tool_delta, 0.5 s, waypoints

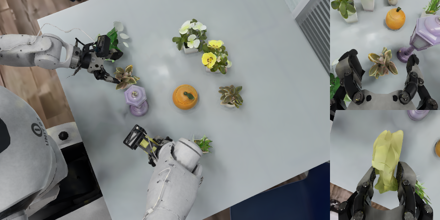R -33 1024 121, -32 92 23, 57 -1 82, 42. L -163 1050 414, 90 43 -8, -3 -10 -99, 94. Camera 1191, 0 97 24, 100 0 0

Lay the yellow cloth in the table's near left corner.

R572644485477505549458 L571472523448519519501
